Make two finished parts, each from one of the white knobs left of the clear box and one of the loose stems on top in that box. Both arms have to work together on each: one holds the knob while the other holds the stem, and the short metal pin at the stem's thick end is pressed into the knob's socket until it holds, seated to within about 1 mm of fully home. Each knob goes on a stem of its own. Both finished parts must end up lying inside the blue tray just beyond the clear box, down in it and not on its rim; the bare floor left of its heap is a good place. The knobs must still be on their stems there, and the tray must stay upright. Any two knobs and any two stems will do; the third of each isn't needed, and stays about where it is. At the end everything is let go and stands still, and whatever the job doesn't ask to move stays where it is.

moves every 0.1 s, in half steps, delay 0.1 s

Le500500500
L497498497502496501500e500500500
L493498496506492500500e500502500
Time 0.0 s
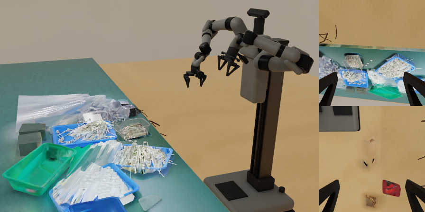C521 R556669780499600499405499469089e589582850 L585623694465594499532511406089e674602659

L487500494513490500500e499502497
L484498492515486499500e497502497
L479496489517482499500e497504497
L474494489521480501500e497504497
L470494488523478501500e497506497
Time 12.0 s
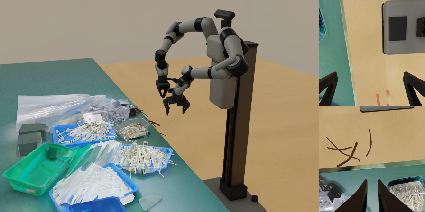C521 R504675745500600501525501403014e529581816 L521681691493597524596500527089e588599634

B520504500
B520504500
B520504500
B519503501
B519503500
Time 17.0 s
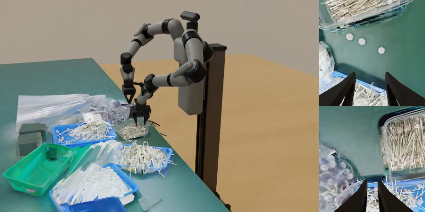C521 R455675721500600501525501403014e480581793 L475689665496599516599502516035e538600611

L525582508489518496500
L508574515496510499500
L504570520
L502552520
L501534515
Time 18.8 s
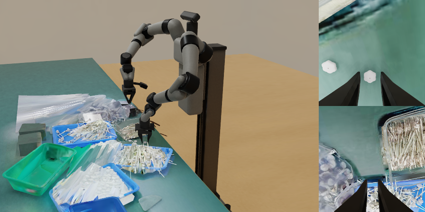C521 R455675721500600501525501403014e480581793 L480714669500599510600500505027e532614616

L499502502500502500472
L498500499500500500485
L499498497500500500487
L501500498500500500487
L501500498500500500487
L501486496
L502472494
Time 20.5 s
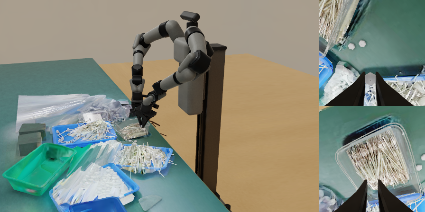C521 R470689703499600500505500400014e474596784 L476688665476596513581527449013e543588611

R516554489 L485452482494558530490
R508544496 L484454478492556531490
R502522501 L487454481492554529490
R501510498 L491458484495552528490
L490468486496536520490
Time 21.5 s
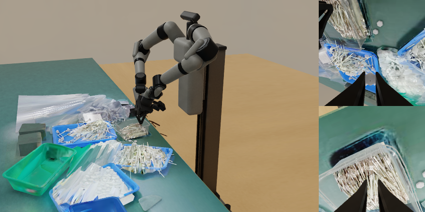C521 R473699700500600501502501400014e472605780 L472673661459586531519541411013e550576612

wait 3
R500504500
R502510501
R501520503
R501528503500502500500
R501528503
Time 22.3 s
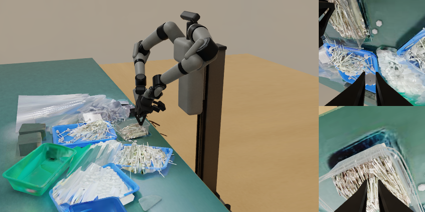C521 R473702700499600501502501400014e472606780 L472673661459586530519540411013e550575612

R504522499
R503512499
R501506498
hold
hold
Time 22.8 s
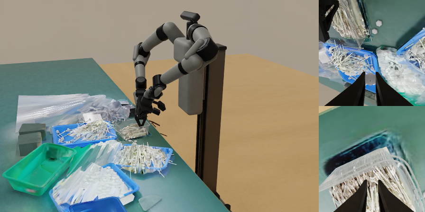C521 R473706701500600501501501400014e472609779 L472673661459586530519540411013e550575612

R500502500500500500485
R500502500500500500485
R501498498498500499494
R501498496
R503498497
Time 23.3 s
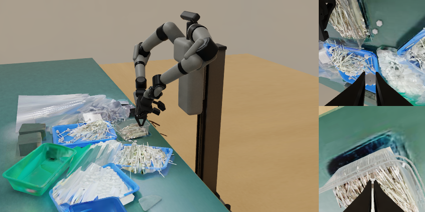C521 R473706702500600502501502400002e473608779 L472673661460586530519540411013e550575612

R503498497
R503488497
R501478498
R499456496497502497498
R494442498499504496498
R485442482498508487498
R484452472497512476498
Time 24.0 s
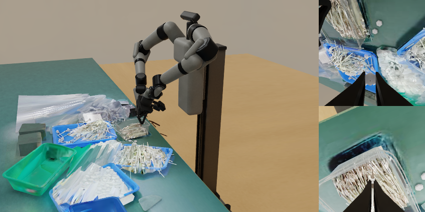C521 R474698699503600499499499400002e472606780 L472673661460586530519540411013e550575612

R484468459493516464498
R487480449491518457498
R491484440491520453498
R497484440491520451498
R494482437489520450498
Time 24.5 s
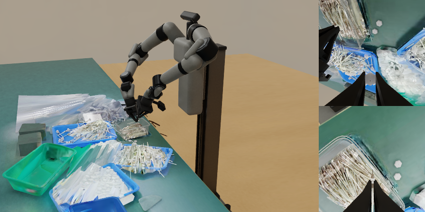C521 R468691687533593488480495402002e470610775 L472673661460586530519540411013e550575612

R491480438489518452498
R494482437489518452498
R496480435487518451498
R499478441487516456498
R499478447489514463498
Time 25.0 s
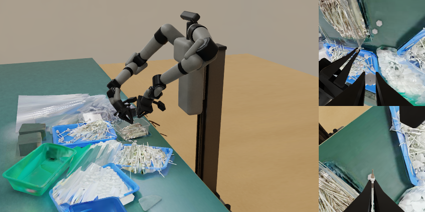C521 R464687672563572470459498409002e469621765 L472673661460586530519540411013e550575612

R504476461492508474498
R509472473492504485498
R513474487496500492498e493482496
R511474491e490476499
R506478494
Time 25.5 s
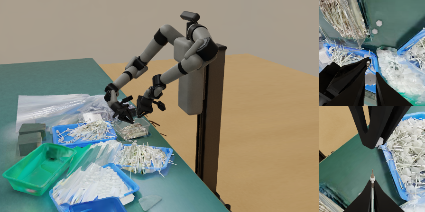C521 R466684665573558463454501411002e470625760 L472673661459586530519540411013e550575612

R496480494
R499486497
R496492501
R495494503
R495492503
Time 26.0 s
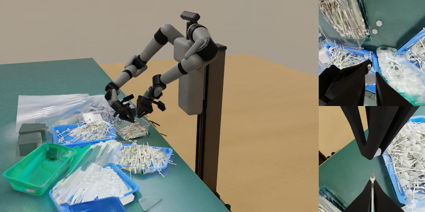C521 R467681664572558463455500411002e469623759 L472673661459586530519540411013e550575612

R497494503
R499496502
hold
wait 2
R506498496
R513498492
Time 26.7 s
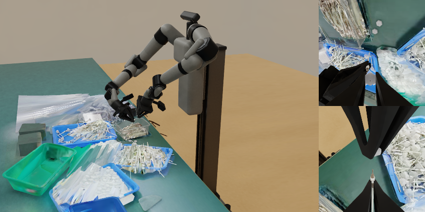C521 R466681664572558463454500411002e469623760 L472673661459586530519540411013e550575612

R516492491
R513488492
R503490497
hold
hold
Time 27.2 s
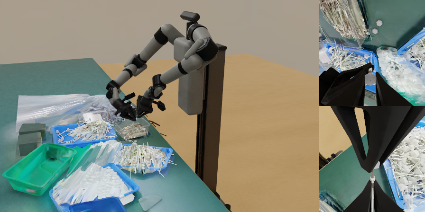C521 R469679662572558463455500411002e469622760 L472673661459586530519541411013e550575612

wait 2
R503502499
hold
R504500499
R505498497
R505494497
R507492498
R508490496
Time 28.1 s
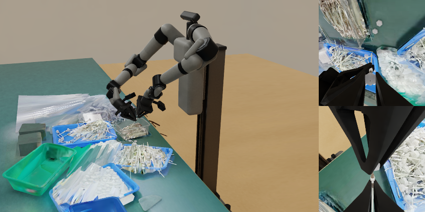C521 R469678662572558463454500411002e469622760 L472673661459586530519540411013e550575612

R508490496
R508490496
R508492496
R505496497
R505496497
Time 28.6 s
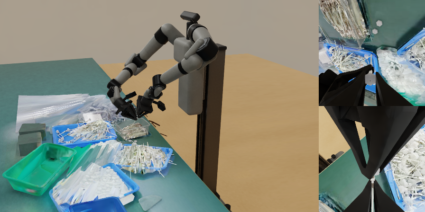C521 R470677662572559463454500411002e468621761 L472673661460586530519540411013e550575612

R505496497
R505496497
R505496497
R504496499
R503496499
R503496499
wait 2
L500500500499500502515
L500500500499500502515
L498498499499500502513
R497504501
R497504501
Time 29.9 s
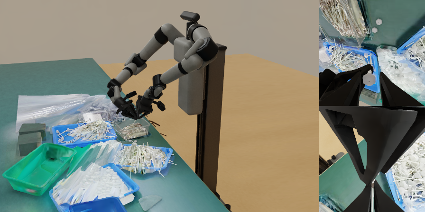C521 R471676662572558463454500411002e468621761 L472673661459586530519540411026e551575613

R497504501
R497504501
R497506501 L503496499
R495508503 L505490497
R477512505502504507498 L515482488
R462516506503506511498 L522478480
R430514508508514522498 L527486465501496498500
R400508509510522533498 L532496460501494496500
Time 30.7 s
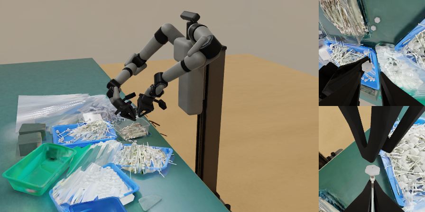C521 R467679663569562463452500412002e468620761 L474669658458586530519540410026e554573613

R380500506512526540498 L522512472504480489500
R372500510511526542498 L511524485504468482500
R374502511511526542498 L495538509504452476500
R373504513513528542498 L487548527506444470500
R376500511513528542498 L485550544507442466500
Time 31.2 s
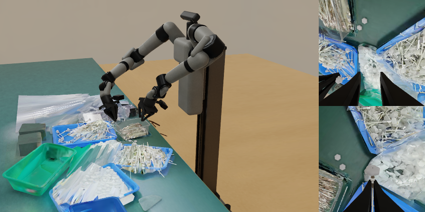C521 R440681664537583459437490423002e465613760 L476674653462590520548538421026e555574613

R377498509511528542498 L483550543507440466500
R383504503511526542498 L480546542508440469500
R387516502512526540498 L483550543509442467500
R396534495512526540498 L485550544509442467500
R403548488512524540498 L483550543507442466500
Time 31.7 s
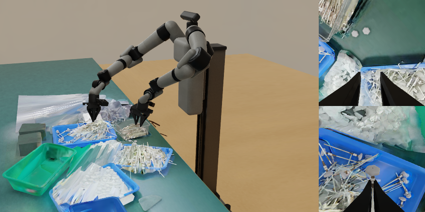C521 R409683667494594465427473438002e464610753 L471686661481598510590522462026e541587612

R422560482509520535498 L488552542506446468500
R441570480508518528498 L487554544507450473500
R463572485503512516498 L493560540506466481500
R480568485502506507498 L497564535504480487500
R494556485 L500556525504492493500
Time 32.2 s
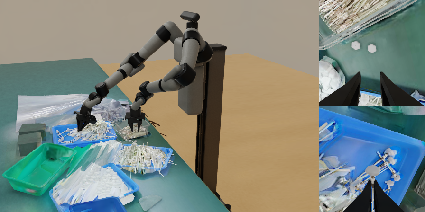C521 R391698666466591476426459447002e466616735 L467699668497600508600503501026e527605616

R508546484 L498546518
R512530483 L496528511
R508518490 L496516507
R507512498499498497514 L494506506
R506510502499500497514 L495502503
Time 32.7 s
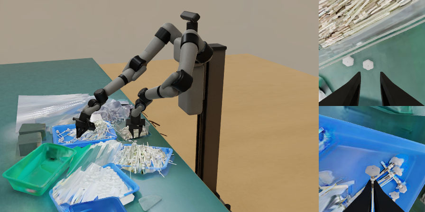C521 R390705663465591476427458447003e469618725 L468708671500600510600499504026e525612619

R504506501500500500512 L495500503
R503506503 L495498503
R501504503 L495498503
R499502504
R501504504
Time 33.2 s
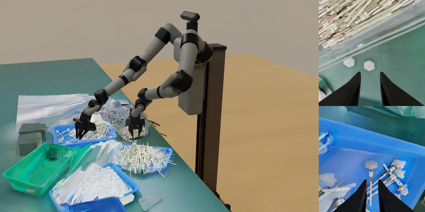C521 R390706663466591476427458446015e469618725 L467708671500600510600500504026e525613619

R505486504 L499504502
R506466502 L500510500
R496424511 L501514503
R484388518500504506500 L501514503
R487402513 L499508502
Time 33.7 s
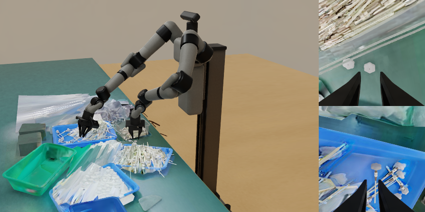C521 R396700662468592475426460446015e468613729 L467710671500599510600500504026e525614620

R485430518
R494472517
R500496513e497502516
R500500506e499506508
R501502504
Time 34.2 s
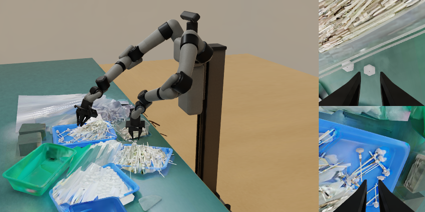C521 R393687663465590474427457447015e464605737 L467711671500599510600500504026e524614620

R499502508
R499502508
R498500506
hold
hold
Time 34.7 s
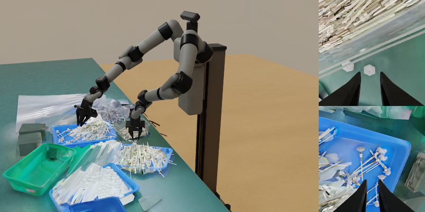C521 R393687664466591475427457447015e464606737 L467711671500599510600500504026e524614620

hold
L499504502
L497508501
L499514504
L501518503
L503516505
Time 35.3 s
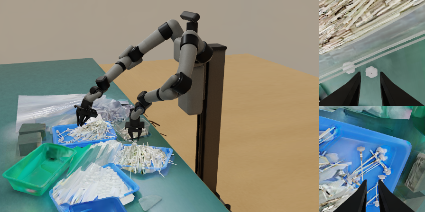C521 R393687664466591475427458447015e464606737 L467713671499600510600500504026e524615621

L501512503
L499506502501500498473
L500502500501500498473
L502500501501500498486
L504500501501500498487
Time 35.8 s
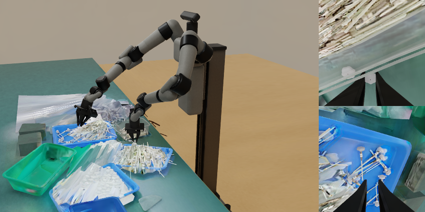C521 R393687664466591475427458447015e464606738 L466715672499599510600500504014e524617621

L504500501501500498487
L504500501501500498487
R513494513503490499500 L506488496
R523488527507482498500 L508476490
R543480561512466496500 L510450476
R552464583516456497500 L512432458
R563466601518448496500 L510420444506492489490
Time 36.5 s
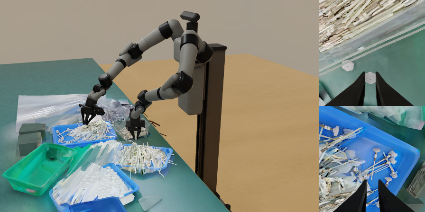C521 R402686670473593475437463431015e464601747 L468708670500599512600500504014e526613619

R567474607520444496500 L511418442515486480490
R579484605520442496500 L499412441525478470490
R583488598522442497500 L499414445532474460490
R586492584520442496500 L492416468537472458490
R589494574520442496500 L487416487538470456490
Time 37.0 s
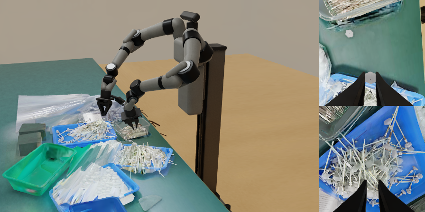C521 R424684693489598483479481404015e466586766 L468687659520592534595473516014e531600613

R595506536518442496500 L482426509534476461490
R600516504518440496500 L478434522530480468490
R598530472516444495500 L486458523519488481490
R597540455515448494500e484532454 L494478513510494491490
R567548457509466497500e484546459 L501494504
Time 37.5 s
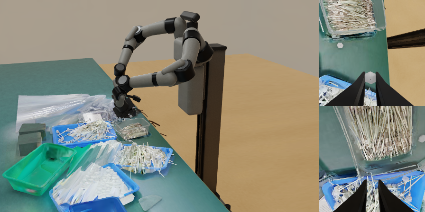C521 R447689699497600497527498404015e468583766 L463672660534574558581445522014e527599614

R549558468506482496500 Le492482504
R523546480503492497500 Le492480504
R509532491
R504514495
R501504496
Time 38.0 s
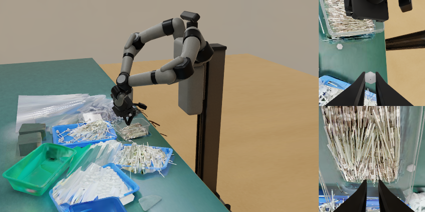C521 R455698693500600500539501408015e465591759 L463670660534573559580444522014e525596614

hold
hold
hold
hold
hold
hold
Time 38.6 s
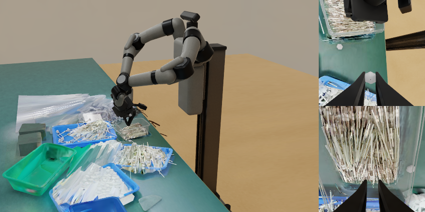C521 R455699693500600501539501408015e465592759 L463671660534573559580444523014e525596614

hold
R500506500
R499512502
R501524503
R503532503
R506530500
R505526497
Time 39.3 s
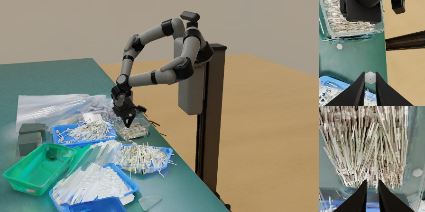C521 R454703694499600502539502408015e465594758 L463671660534573559580444523014e525596614

R504516495
R503510497
R501504496
R501504496
R501502496496502499485
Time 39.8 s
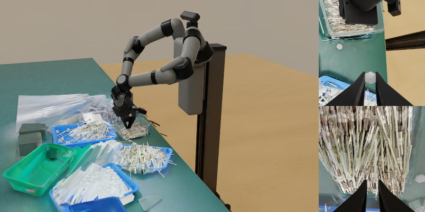C521 R455706694499600502539502408015e465596757 L463671660534573559580444523014e525596614

R501502498496502499485
R503502497498502499494
R503502497
R503502497
R503502497
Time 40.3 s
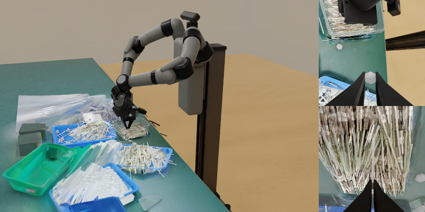C521 R454706694499600501539501408002e465596758 L463671660534573559580444523014e525596614

R503492497
R503480497
R501458498497500501498
R501440498497498501498
R496440492490492511498
R503450484484486518498
R515464473475478523498
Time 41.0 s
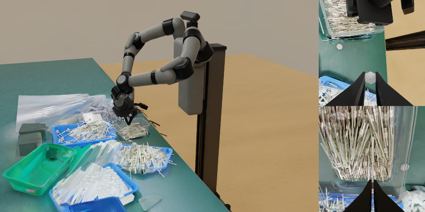C521 R457696690496600495543497410002e466590760 L463671660534573559580444523014e525596614

R515472467470476528498
R519474462467474529498
R519474462467474529498
R520472460467474529498
R519474462467474529498
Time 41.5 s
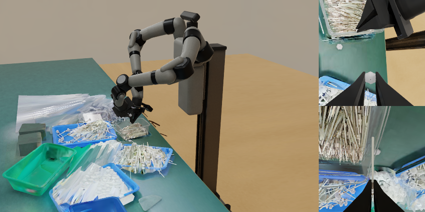C521 R462691681477591465564488425002e467587765 L463671660534573559580444523014e525596614

R522474461468474527498
R523476461468474527498
R523476461471476524498
R524480466476478521498
R512478470483484513498
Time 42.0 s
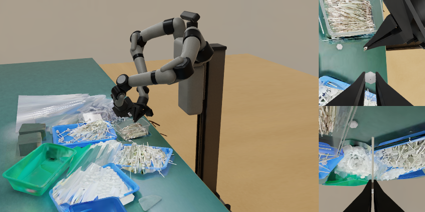C521 R466685671467570437582489444002e468589766 L463671660534573559580444523014e525596614

R501480479491492508498
R492480487
R490480486
R489482490e500496506
R490486492e500498506
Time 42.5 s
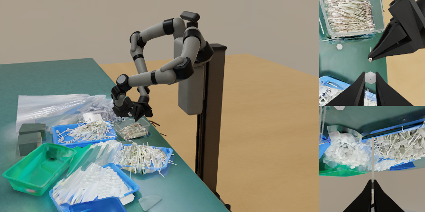C521 R467681666467564431586489450002e467590764 L463671660534573559580444523014e525596614

R498494499
R498502506
R500502506
R500502506
R498502506
R498502506
R499500504
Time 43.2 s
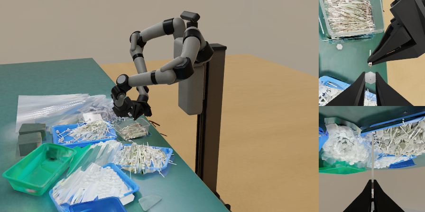C521 R466679665467564430586490450002e467589765 L463671660534573559580444523014e525596614

hold
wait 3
R499496496
R501494492
R497488489
R494484485
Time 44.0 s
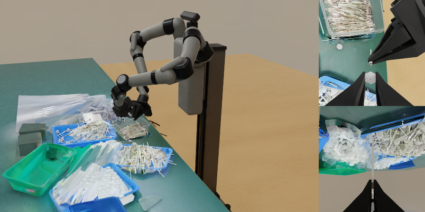C521 R466679665468565431586490450002e467589765 L463671660534573559580444523014e525596614

R495486490
R498492493
R501498496
R501498496
R501498496
R501498496
R501498496
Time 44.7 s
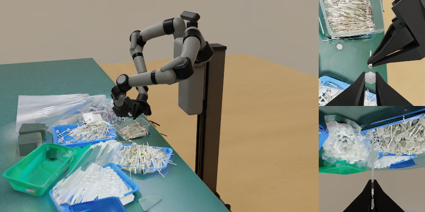C521 R465678664467565431586489450002e467588765 L463671660534573559580444523014e525596614

hold
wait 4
R498498499
R496496499
R497496497
R497494497
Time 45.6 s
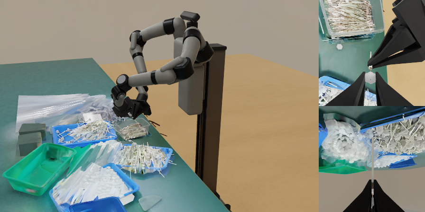C521 R465677664467564431586489450002e467588764 L463671660534573559580444523014e525596614

R497492495
R494490494
R496490494
R494488494
R492486491
